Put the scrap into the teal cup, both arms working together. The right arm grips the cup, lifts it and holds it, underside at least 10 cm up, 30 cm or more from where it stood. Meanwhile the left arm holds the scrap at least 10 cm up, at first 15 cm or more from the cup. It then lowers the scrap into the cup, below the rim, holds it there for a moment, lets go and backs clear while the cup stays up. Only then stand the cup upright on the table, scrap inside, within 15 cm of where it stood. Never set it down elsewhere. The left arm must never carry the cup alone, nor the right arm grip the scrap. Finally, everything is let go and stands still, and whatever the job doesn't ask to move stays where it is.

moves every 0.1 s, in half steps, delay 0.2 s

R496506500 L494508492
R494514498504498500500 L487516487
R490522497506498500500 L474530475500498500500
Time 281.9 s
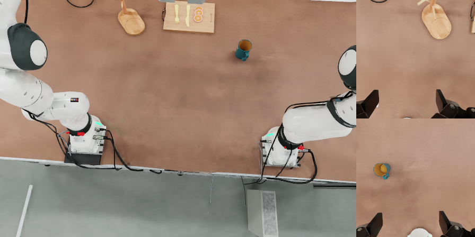C572 R648672440498600492599501488088e638629332 L392677459497600499600503500088e377628344

R486528497508496500500 L466538464
R477538489512494499495 L455546451504496498500
R471544484516492497495 L448550437504496498500
R467550478518492497492 L446552427506496498494
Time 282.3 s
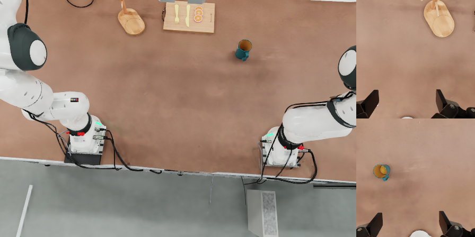C572 R648676441498600493599502489088e638628330 L389683458496600497600504501088e377628341

R464554472518492497500 L449554423506496496494
R466554470518492497495 L451556423506496496492
R468556472518492497500 L453558423506498496500
R468556474518492499495 L455558425506498496500
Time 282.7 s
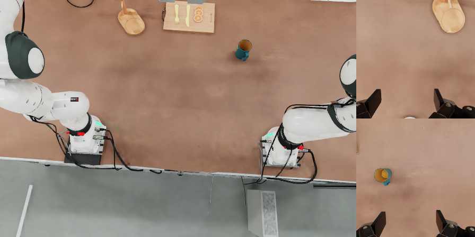C572 R643684441499600500600501492080e637627323 L380691450496600497600504504082e377627333

R468556474518492499500 L458558426506498494500
R468556476518492499495 L458558428508496494500
R467556476520492499500 L458558430508496494500
R467556476520492499500 L458558430508496496495
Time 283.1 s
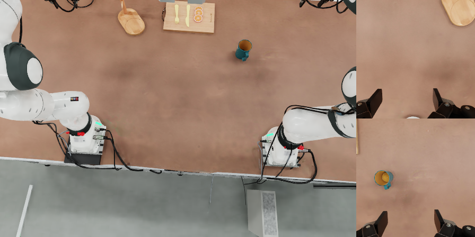C572 R639693440499600507600501495075e636627315 L373701441496600496600504506080e377627324

R467554476520492499500 L458558430508498496495
R466552474518492501500 L460556430508498496494
R467552476518492501500 L458556432508498496500
R465550476518492501494 L458556432508496496500
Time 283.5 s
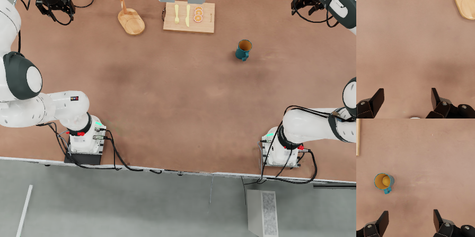C572 R635702438500599515600500499073e635627309 L365711433497600496600503508075e378628317

R465550478518492501494 L458556432508496498500
R463550478518492503492 L458556434508498498500
R463550478518492503500 L456556435508498498500
R463550478518492503500 L454556435508498500500
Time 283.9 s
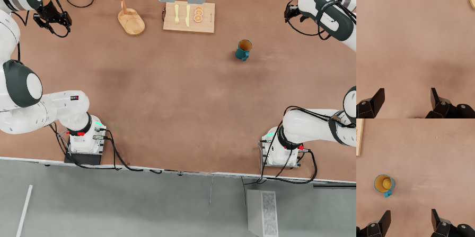C572 R631711437500598521600499502067e635628304 L359721425499600496599502511074e379630311

R463548478516492503500 L452554435508498502500
R461548478516492503500 L452554435508500502495
R461546480516492505500 L450554433506500504495
R463546480518494505495 L448556433506500504495
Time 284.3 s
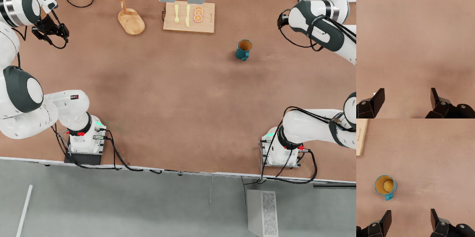C572 R627720436500596528600499505065e635628302 L353730417501600497599499513074e379631307

R463546480516494505495 L448556435506500506500
R465546478516494503494 L448556435506500506500
R463546478516494503500 L450556437506500506500
R463546480516494505500 L450556437506500506500
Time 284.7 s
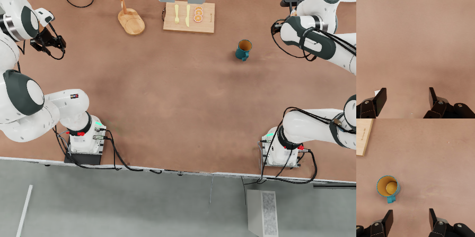C572 R622729435498594534600499508060e635628301 L346740409502600497599499515069e380632304

R463546482516494505500 L452554437506500506500
R463548484514494505500 L452556437506500504500
R463550486514494503500 L452556437506500504500
R463554490512496503500 L452556439506500504500
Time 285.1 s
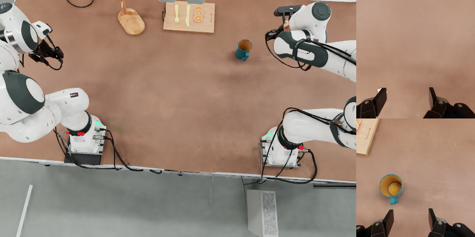C572 R618737433496591540599499511059e635628301 L340750401502600497599499517069e381632303

R461558492512496503500 L454556439506500506500
R462560494510498505495 L454558441506500506500
R460560494510498505495 L456562443504500504500
R460560494510498507495 L457562444
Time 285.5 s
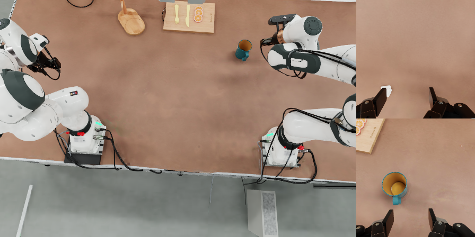C572 R614745431495589546599498515059e634628305 L333760392501600498598499519069e382632303

R459560492510498507500 L457566446
R461560492510500505500 L455566449500502504495
R463558492508500506500 L457566450498500502495
R468552494508502506500 L459566452e399502488
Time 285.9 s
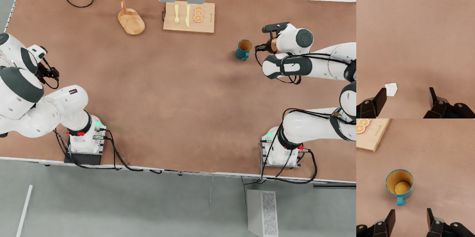C572 R609754430492586550598499518054e632627314 L328768384501600500598499520069e380632304

R480544497506502504500 L468562460e405504494
R488532501506504504500 L478552471e426502504
R492524502506502502500 L479544479
R496518502 L479534481
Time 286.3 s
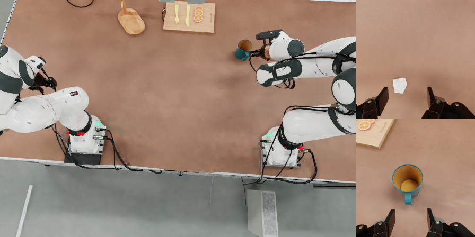C572 R604761429490585552598500518054e629628322 L322777376501600500598499520064e370631305

R498514502 L477530483
R500512502 L481528485498500504500
R500508504 L481524487
R500506504 L481520487
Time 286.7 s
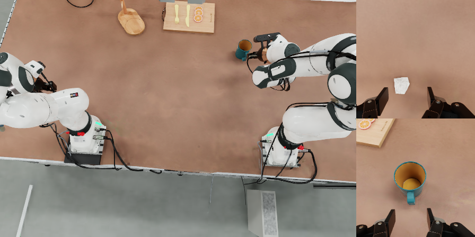C572 R603764428490584553598500518054e628628327 L321781374502600500598498521064e365631308

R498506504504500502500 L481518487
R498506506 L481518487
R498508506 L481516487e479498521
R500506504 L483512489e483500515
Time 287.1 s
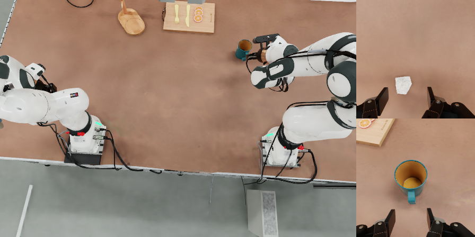C572 R603765428490584553598500518054e627629329 L320784372502600500597498522064e364630312

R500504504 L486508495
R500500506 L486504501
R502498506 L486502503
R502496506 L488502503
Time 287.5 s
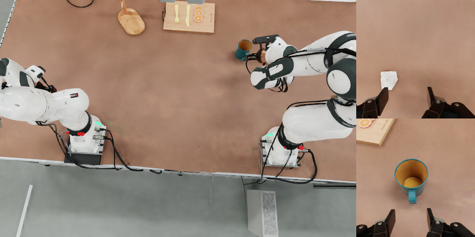C572 R602766428489584553598501518054e628629330 L319785371502600500597498522064e362630313

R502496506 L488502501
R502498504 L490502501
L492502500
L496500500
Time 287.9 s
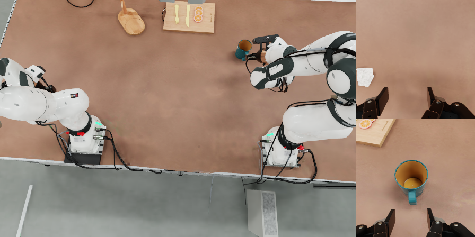C572 R603766428489583554598500518054e628629330 L318786371501600500598499521064e362630314

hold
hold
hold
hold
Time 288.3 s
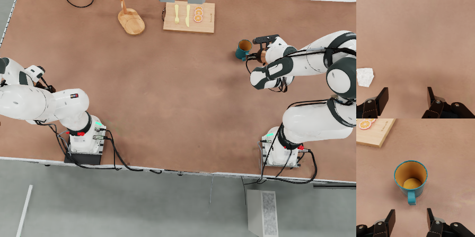C572 R603766428490583554598500518054e628629331 L317786371500600500598500520064e361630315

L498498500e504500500
L486496497500498502500e506498508
L470492494498498504500e513494519
L451488487e518492535
L437486482496500504500e519490553
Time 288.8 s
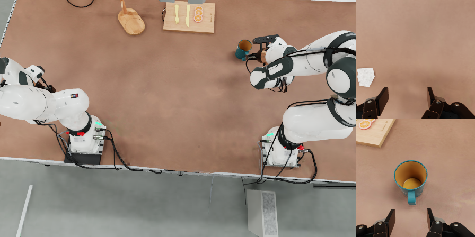C572 R603766428490583554598500518054e628629331 L316785371499600500598501521064e362629316

L429488480494500502500e516490567
L429492480494502502500e507492576
L431498484e497494580
L437506488498504498500e487498581
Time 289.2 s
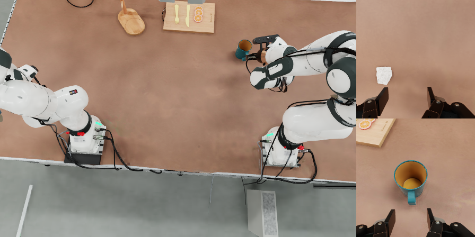C572 R603766428490583554598500518054e628629331 L306782369496600498598504521064e364628322

L445512491500504494500e476502576
L454516497502504494500e470504568
L462518502504504492500e467506556
L468518508506504494500e467508544
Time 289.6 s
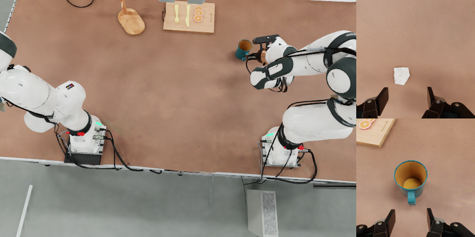C572 R603766428490583554598500518054e628629331 L298783368496600497598504520064e363628331

L476514507506504494500e470508532
L484510507506502494500e477506521
L490506503504502496500e487504513
L494502502
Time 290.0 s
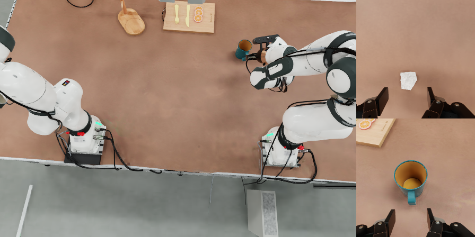C572 R603766428490583554598500518054e628629331 L294785369499600498598502518064e360629337

hold
hold
hold
hold
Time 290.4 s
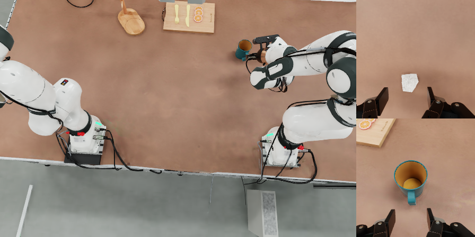C572 R603766428490583555598500518054e628629331 L294785370499600498599501517064e358629338

hold
hold
hold
hold
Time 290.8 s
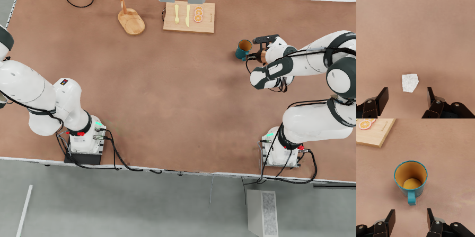C572 R603766428490583555598500518054e628629331 L293785370500600499599500517064e358629338

hold
hold
R498506504 L502506498
R496512506 L502512498
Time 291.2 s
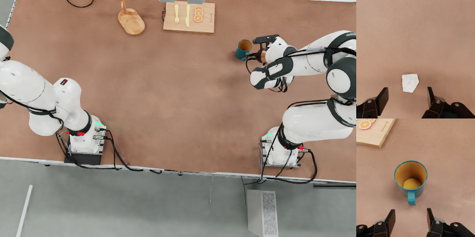C572 R603766428490583555598500518054e628629331 L293785370500600500599500517064e358629338

R493532516 L502526498
R487550525 L500540498
R482566533 L500550498
R478574535 L500552498
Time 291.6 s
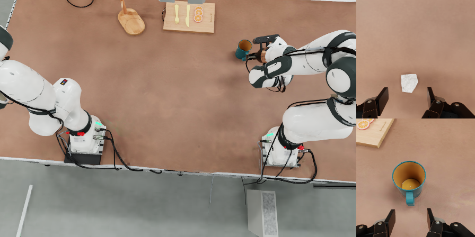C572 R604767430491583555598499518054e628630335 L294787370500600500599500517064e356630339

R482566531 L498542498
R490556529 L496534498
R494546526 L494526498
R495534524 L494522498
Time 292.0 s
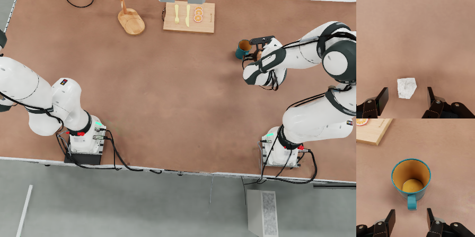C572 R601775433489583554598501518054e630635348 L294794369501600500599499517064e350632342

R497524518 L494514498
R497520514 L496512498
R497520512 L496512498
R499520512 L496512496
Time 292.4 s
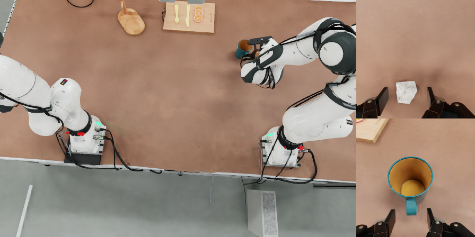C572 R601779436489583554598501518054e630638355 L294796370501600500599499517064e346633344

R499522514 L496514496
R499524514 L496516496
R499520512 L496512496
R498516508e485514517 L496508496
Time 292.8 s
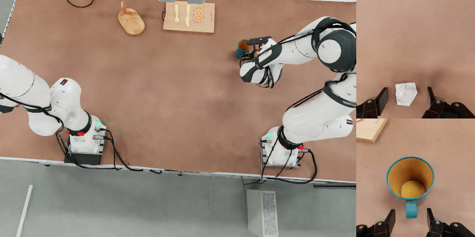C572 R600781437489583554598501518054e630640358 L294798370501600500599499517064e345634344

R500510506e485510511 L496504496
R498506504 L496502496
R494504502 L496500496
R496502502 L498500496
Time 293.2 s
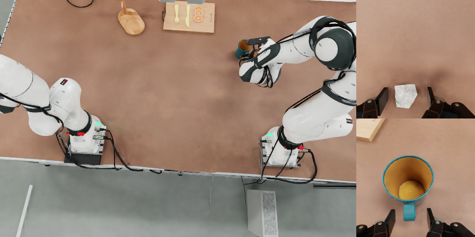C572 R601783438490584554598500518054e629641359 L294799370501600500598499517064e343634345

R496502502
R498502502
R498504500 L504502502
L504500502
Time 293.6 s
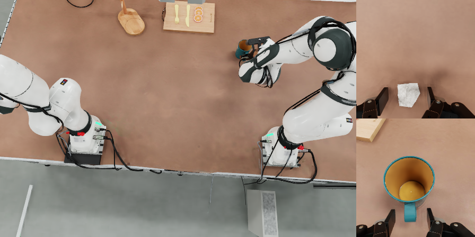C572 R600783439490583554598500518054e629641359 L293799369500600500599500517064e343635345

L504500502
hold
hold
hold
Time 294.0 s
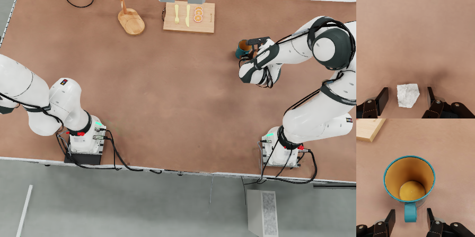C572 R600783438490583554598500518054e629641360 L293799369500600500599500517064e343635345

hold
hold
R500498500502500500460 L502500498500500500488
R500498500502500500460 L502500498500500500488
R500498500500500500460 L502500498500500500481
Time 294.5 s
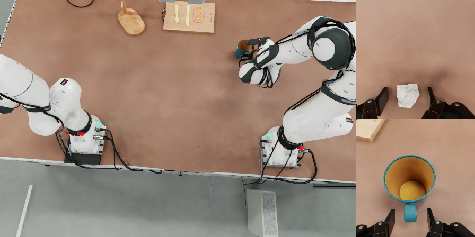C572 R600783439490583555598500518053e629642360 L293799369500600500599500517064e343635345

R500502498500500500464 L502500500500500500492
R500502498500500500480 L502500500500500500487
R500502498500500500482 L500500500500500500494
R500502498500500500482 L500500500500500500491
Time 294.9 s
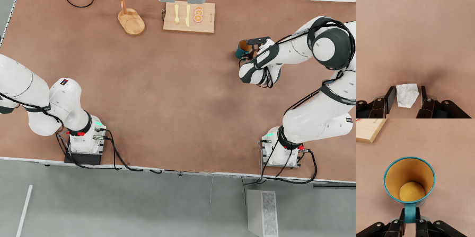C572 R600783439490583555598500518018e629642360 L294799369500600500599500517044e343635345

R500500500500500500482
hold
L502492498
L502482498
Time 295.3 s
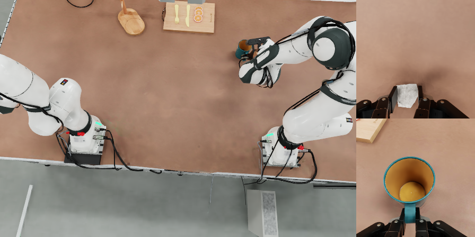C572 R600783439490583555598500518018e629642360 L294799369500600500599500517035e343635345

L502482498500500500465e519490491
L502484498500500500464
L502484498500500500465
L504484498500500500467
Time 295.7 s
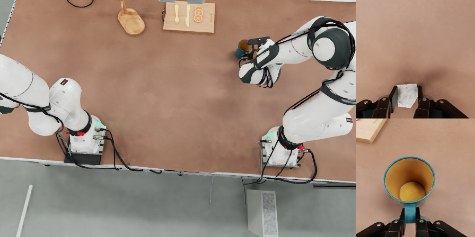C572 R600783439490583555598500518018e629642360 L293798370500600500599500517033e344634345

L504484498500500500467
L504484498500500500467
L504484498
L504486498
L504488498
L502492500
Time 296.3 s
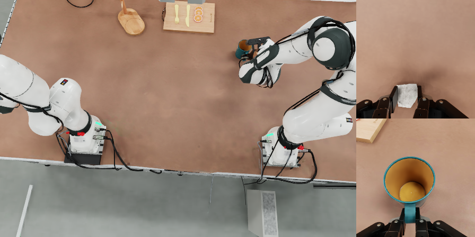C572 R600783439490583555598500518018e629642360 L294797369500600500599501517033e345634344

hold
hold
L500504500
L500506500
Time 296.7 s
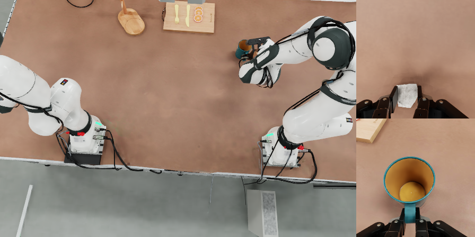C572 R600783439490583555598500518018e629642360 L294796369499600500599501517033e347633343

L498506500
L498504502
L498504502
L498504502
L498504502
L498504502
L498504502
L498504502
L498504500
L498504500
L498504500
L498504500
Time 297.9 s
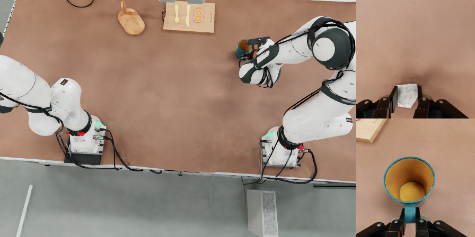C572 R600783439490583555598500518018e629642360 L294796369500600500599500517033e347633344

L498504500
L498504500
L496504502
L496502502
L494502502
L494500502
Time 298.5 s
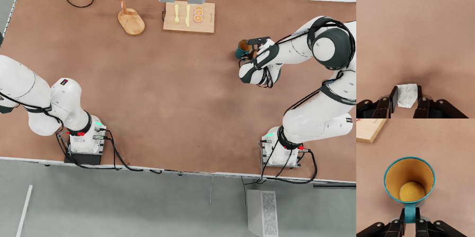C572 R600783439490583555598500518018e629642360 L295796369500600499599500517033e346633344

L496500502
hold
hold
hold
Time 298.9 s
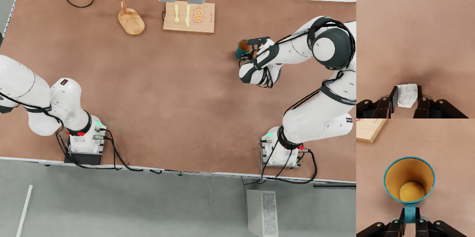C572 R600783439490583555598500518018e629642360 L294797369500600500599500517033e346633344

hold
R500496500 L500490500
R500492500 L500480500
R500478500 L502454500
R498466500 L504426502
R494446498 L517406515
R490428497 L530392530
R482416495500498500490 L543390542
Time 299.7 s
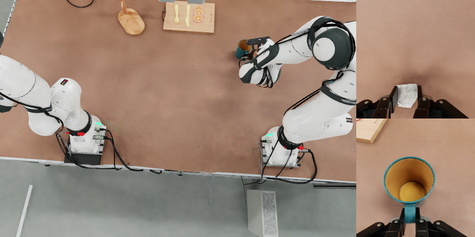C572 R600782439489583555598500518018e628640358 L293793370500600499599500517033e350632342

R475412489 L555394549
R471414484500494498490 L563402548
R467420480500494498490 L567408544
R465426478500492496490 L569414540498498502490
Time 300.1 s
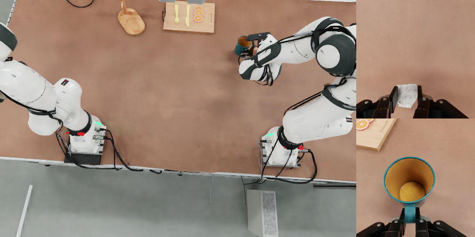C572 R596773440488582555598502519018e627636350 L296780379501600500599499515033e363628338

R463430478500490496490 L568416536
R459436482500490498490 L570418536
R457440491500490500490 L568418536
R462448496500492502490 L568420536
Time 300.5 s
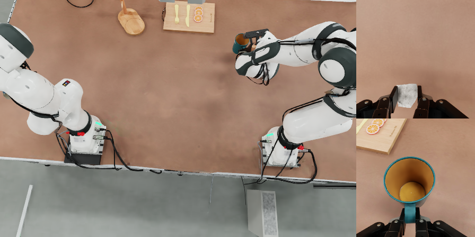C572 R590766437488583555598500522018e624633341 L304770388501600500599499514033e375627333

R466456498500492502490 L566420536
R466460500500492502490 L566420536500496502490
R468464500500492502490 L566422536
R466464500500492502490 L570424534
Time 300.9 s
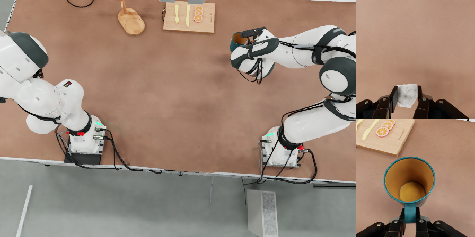C572 R586762436487583555597499525018e622631336 L314761396501600500599499513033e384628327

R464464500498492504490 L572428534
R460462500498492504490 L576434530498496504490
R456462503498490504490 L580438525498496504490
R446458503500490504490 L583444519498496504490
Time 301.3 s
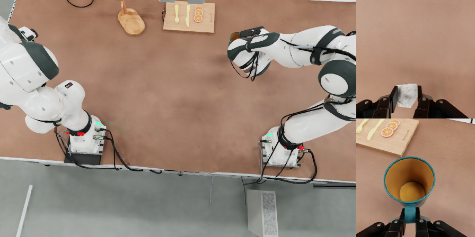C572 R583760434486583554596498527018e621631335 L324753404502600501599498512033e390629322

R436458504500488504490 L587448515498496504490
R426458506500486504490e499508524 L589452511498496504490
R422462509500486504490e498508528 L591454507498496504490
R425468515500488502490 L590456505498494506490
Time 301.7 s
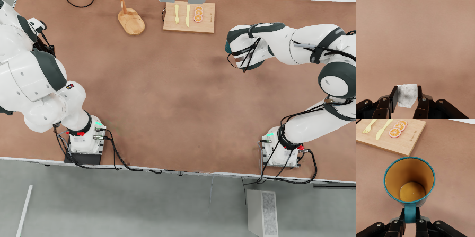C572 R576757431483583553595499532018e620632335 L337747410502600500599498511033e395631317

R429476516500488502490 L590458503498494506490
R426484508500488502490 L588460501498494506490
R424486503500488502490 L588462499498494506490
R426484500500488500490 L588462499500494506490
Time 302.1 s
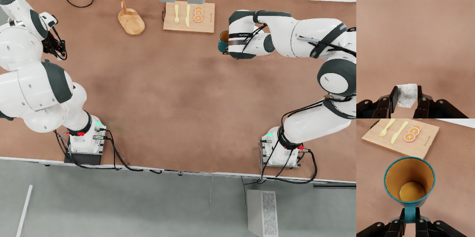C572 R567753432479583552593500538018e620632338 L352743414502600500600498510033e398633312

R426484498500488500490 L586464499500494506490
R426482498502488500490 L586466497500494504490
R424484501502488502490 L586466495498494504490
R424486499502486500490 L586468495498494506490
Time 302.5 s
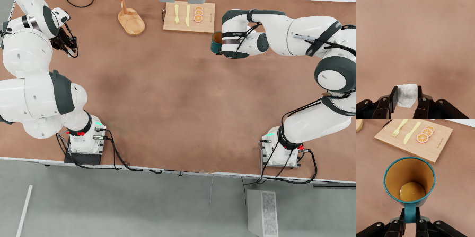C572 R557753430476583550590500543018e618634341 L366740417502600500600498509033e400635308

R422486499502486500490 L584468497498494506490
R422484499502486500490 L584468497500494506490
R422484499502486500490 L584470497500494506490
R422484501502484500490 L582470497500494506490
